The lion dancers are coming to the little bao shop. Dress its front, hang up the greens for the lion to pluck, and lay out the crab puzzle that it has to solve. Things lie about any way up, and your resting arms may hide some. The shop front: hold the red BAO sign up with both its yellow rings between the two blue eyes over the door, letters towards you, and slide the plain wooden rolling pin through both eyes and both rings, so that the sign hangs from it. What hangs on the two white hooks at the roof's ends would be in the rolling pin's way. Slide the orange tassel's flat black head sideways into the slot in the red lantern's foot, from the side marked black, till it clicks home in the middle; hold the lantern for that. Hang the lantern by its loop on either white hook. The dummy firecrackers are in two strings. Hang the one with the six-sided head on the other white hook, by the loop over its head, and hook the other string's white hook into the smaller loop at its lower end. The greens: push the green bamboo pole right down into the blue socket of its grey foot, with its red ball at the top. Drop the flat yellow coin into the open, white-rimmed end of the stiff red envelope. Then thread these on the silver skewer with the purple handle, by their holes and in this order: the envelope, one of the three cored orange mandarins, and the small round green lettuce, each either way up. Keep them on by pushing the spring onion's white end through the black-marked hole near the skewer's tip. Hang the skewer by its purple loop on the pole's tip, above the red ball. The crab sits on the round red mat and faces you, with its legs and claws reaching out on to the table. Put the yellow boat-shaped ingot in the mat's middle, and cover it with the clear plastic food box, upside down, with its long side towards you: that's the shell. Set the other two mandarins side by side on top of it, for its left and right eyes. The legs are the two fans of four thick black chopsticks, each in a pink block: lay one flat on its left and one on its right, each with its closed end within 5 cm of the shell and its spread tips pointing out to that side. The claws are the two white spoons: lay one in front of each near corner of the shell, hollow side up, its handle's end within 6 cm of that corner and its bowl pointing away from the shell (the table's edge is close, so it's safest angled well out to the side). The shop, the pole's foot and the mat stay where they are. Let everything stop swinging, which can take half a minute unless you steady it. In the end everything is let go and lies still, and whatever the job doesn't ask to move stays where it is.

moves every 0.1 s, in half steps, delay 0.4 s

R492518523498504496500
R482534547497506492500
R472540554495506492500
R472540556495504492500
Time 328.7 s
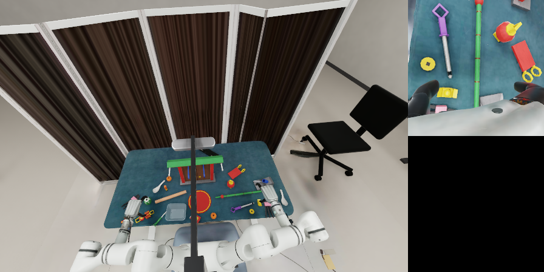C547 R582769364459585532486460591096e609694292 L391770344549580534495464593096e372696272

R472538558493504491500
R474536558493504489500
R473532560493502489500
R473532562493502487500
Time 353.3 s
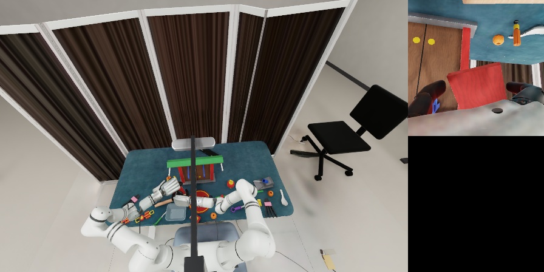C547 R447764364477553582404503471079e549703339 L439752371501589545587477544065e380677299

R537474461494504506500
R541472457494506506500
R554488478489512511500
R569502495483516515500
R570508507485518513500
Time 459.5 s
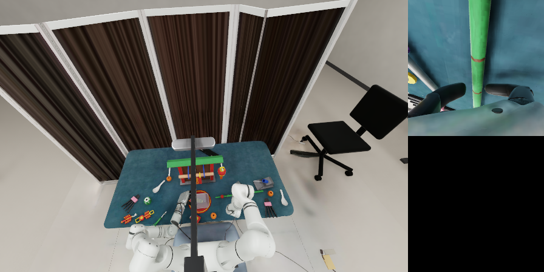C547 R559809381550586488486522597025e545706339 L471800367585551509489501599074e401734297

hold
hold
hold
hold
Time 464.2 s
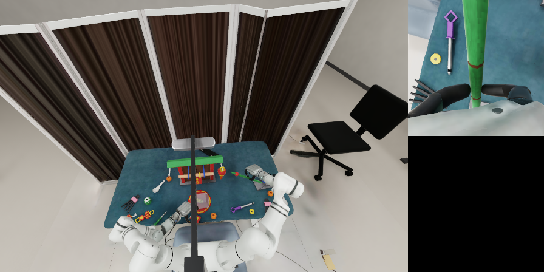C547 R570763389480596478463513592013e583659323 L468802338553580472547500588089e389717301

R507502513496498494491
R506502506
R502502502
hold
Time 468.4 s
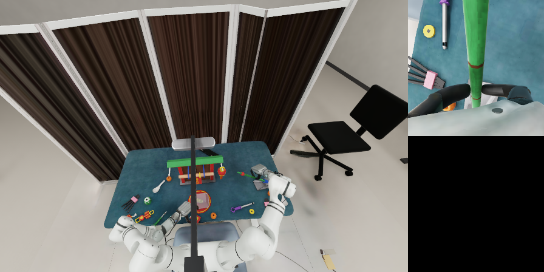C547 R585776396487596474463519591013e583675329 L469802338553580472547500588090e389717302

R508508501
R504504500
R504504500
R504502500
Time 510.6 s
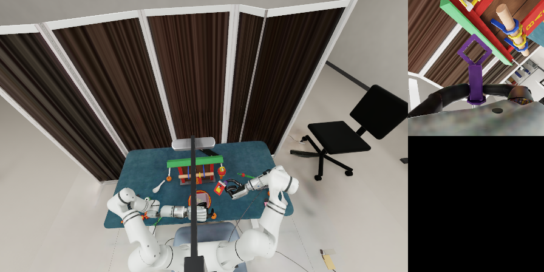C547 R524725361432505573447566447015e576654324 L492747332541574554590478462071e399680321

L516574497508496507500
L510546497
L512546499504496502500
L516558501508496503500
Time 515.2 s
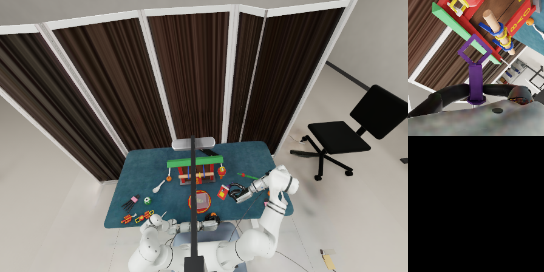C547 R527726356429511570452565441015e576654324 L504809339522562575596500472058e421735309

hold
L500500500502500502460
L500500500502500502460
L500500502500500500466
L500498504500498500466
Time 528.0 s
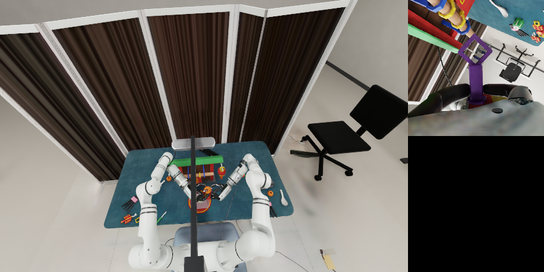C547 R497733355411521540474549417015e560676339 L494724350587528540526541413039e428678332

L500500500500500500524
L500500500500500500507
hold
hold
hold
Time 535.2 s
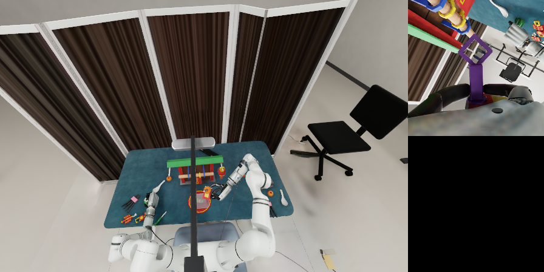C547 R497733355411521540474549417015e560676339 L379803367432570521529500596061e387726284

L500514500
L500514500
L500514500
L502510500
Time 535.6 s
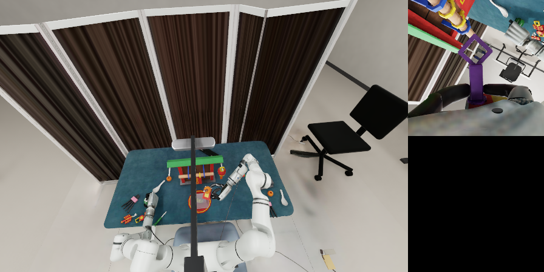C547 R497733355411521540474549417015e560676339 L377806368432570521529500596061e389728285

L504506500
L504502500
hold
hold
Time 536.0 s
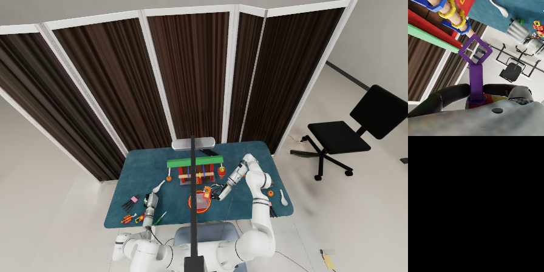C547 R497733355411521540474549417015e560676339 L377808368432570521529500596061e390729285

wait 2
L500502500500500500460
L500502500500500500460
L500500500500500500460
L502500498500500500460
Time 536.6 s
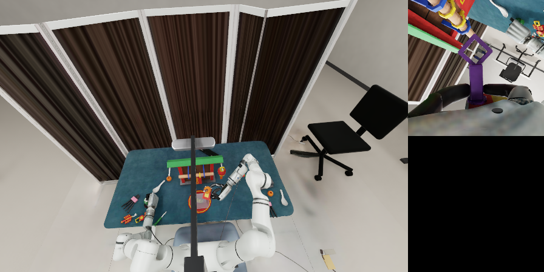C547 R497733355411521540474549417015e560676339 L377808368432570521529500596061e391730285

L502502498500500500460
L500488498
L502474498
L500452498
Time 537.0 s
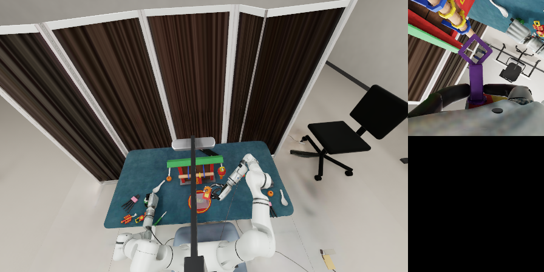C547 R497733355411521540474549417015e560676339 L377808368432570521530500596047e390730285

L498438498
L494458500
L490484499
L494498498
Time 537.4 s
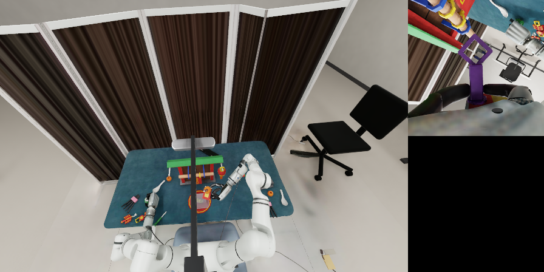C547 R497733355411521540474549417015e560676339 L379805368432570522531500595047e388727285

hold
hold
hold
hold
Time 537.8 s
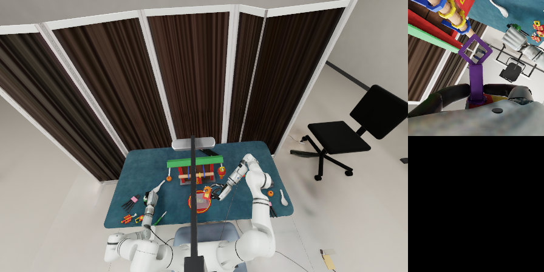C547 R497733355411521540474549417015e560676339 L379798367432570521530500595047e383721283

hold
L525476488500516504490
L550452474501530510490
L563442467503538512490
L565444467503538510490
L564442471505540508490
L564440471506540506490
L560436472506540506490
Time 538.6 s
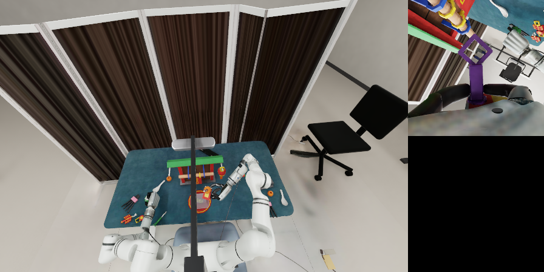C547 R497733355411521540474549417015e560676339 L385792364433567531542501591047e381717282

L558434474506540504490
L554426480506540502490
L552422480506540502490
L545416483506542502490
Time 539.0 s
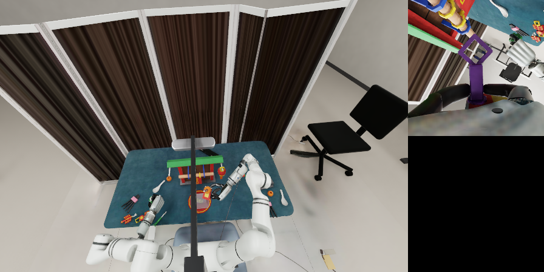C547 R497733355411521540474549417015e560676339 L400778357442562553568501574047e375704281

L543414483506542502490
L539408487508540503490
L539406487508540501490
L537402489508542501490
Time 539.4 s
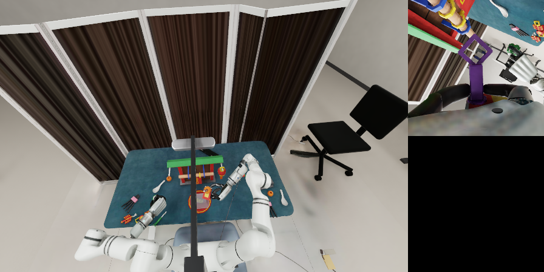C547 R497733355411521540474549417015e560676339 L409765354457560567583499555047e374691283

L535402491508542501490
L535402491510540501490
L539404491510540501490
L543408489510540501490
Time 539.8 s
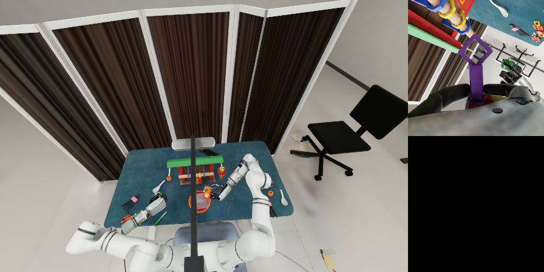C547 R497733355411521540474549417015e560676339 L417746351477557579595496530047e375675286

L547408491512540501490
L555416488512540501490
L563420487514540501490
L573432483514540503490
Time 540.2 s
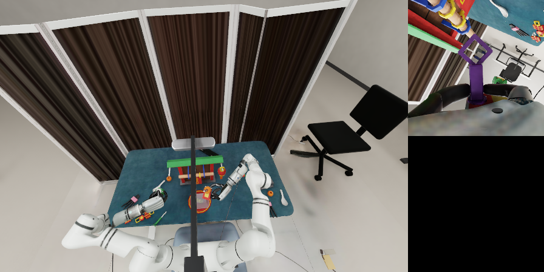C547 R497733355411521540474549417015e560676339 L424727349501553585600495502047e380662288

L579438484514540503490
L577454484514534503490
L571468483514526503490
L569476483512524505490
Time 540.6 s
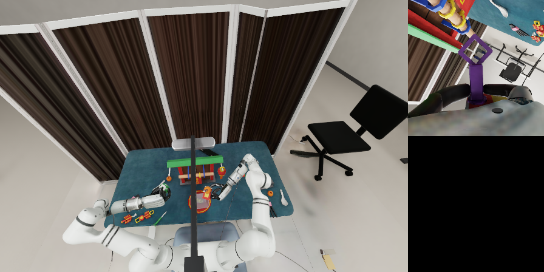C547 R497733355411521540474549417015e560676339 L437709346527545585596497471047e385654290

L543486491508516505490
L545490491508514503490e504496502
L559492486508516505490e506496504
L571488483512520505490
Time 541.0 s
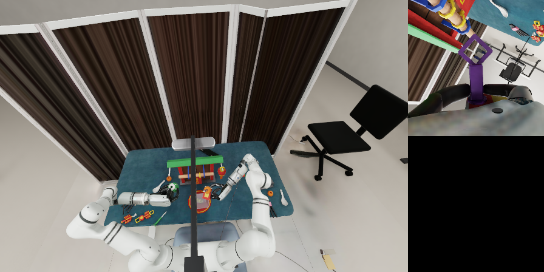C547 R497733355411521540474549417015e560676339 L452701343543538582588502452047e389651293

L545494489508514505490
L547496489508512503490
L563498487510514505490
L571498485512516505490
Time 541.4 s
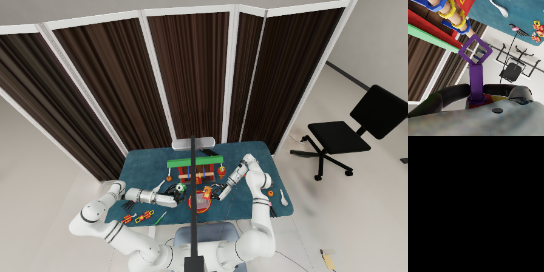C547 R497733355411521540474549417015e560676339 L461699341550535579583506445047e391650294

L549500490508512503490
L539502491508508503490
L539502491508508503490
L537502493506508502490
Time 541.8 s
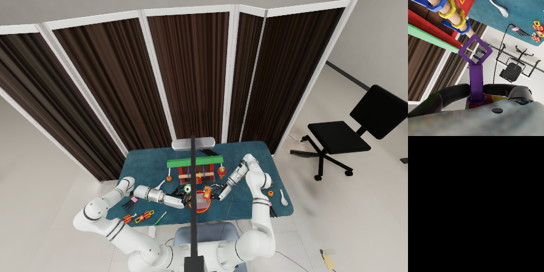C547 R497733355411521540474549417015e560676339 L474698338557531576576513437047e393648297

L531504494506506502490
L525504494504504502490
L520502496504504502490
L516502497
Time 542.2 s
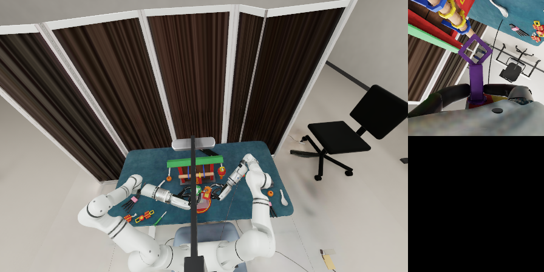C547 R497733355411521540474549417015e560676339 L481698337561528574573517434047e395648299

L514502497502504500490
L514502495
L514500497504504502490
L514500497
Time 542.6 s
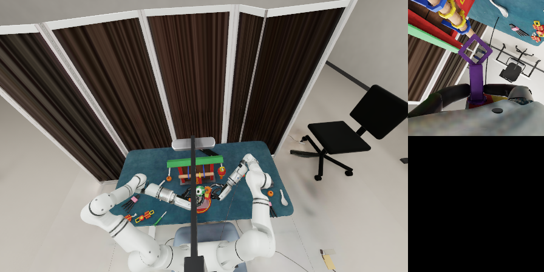C547 R497733355411521540474549417015e560676339 L485698336562527574571520433047e396648300

L508502499
hold
hold
hold
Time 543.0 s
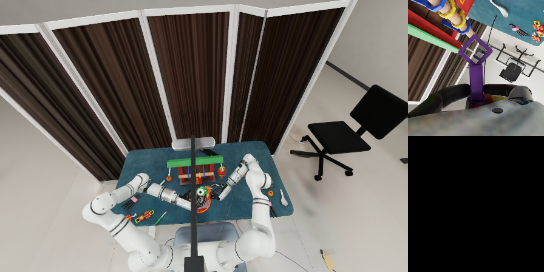C547 R497733355411521540474549417015e560676339 L487698335563526573570521431047e397648301

L504508504500504500490
L506514506500506502490
L503514508
L504510504
L502508506
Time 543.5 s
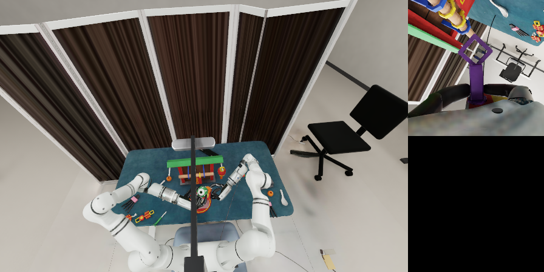C547 R497733355411521540474549417015e560676339 L488699335564526572569522431047e397648302

L502510506
L500510506
L500510506
L501510508
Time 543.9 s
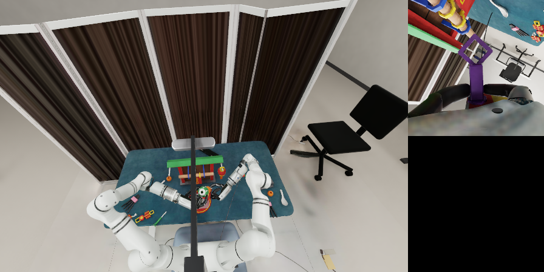C547 R497733355411521540474549417015e560676339 L489701336565527571567522429047e398650305

L501510508
L501510508
L501510508
L502510506
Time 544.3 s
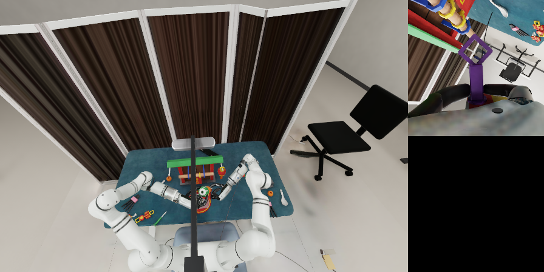C547 R497733355411521540474549417015e560676339 L490702337566527571567522429047e398651306

L502510506
L500508506
L498504504
hold
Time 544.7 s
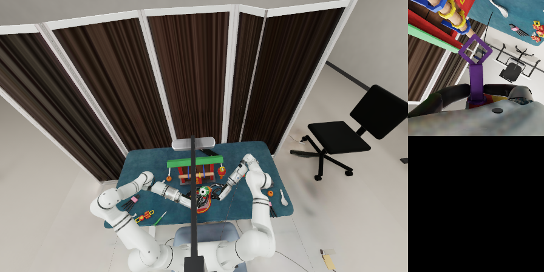C547 R497733355411521540474549417015e560676339 L490704338565527571567522429047e398652307

hold
hold
L500508504
L503512508
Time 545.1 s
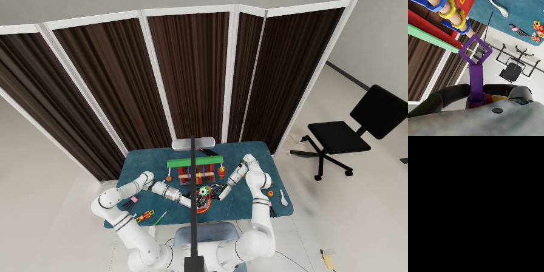C547 R497733355411521540474549417015e560676339 L490705339565527571567522429047e398653308

L503516510
L503516508
L503516508
L503516508
L503514508
L503514508
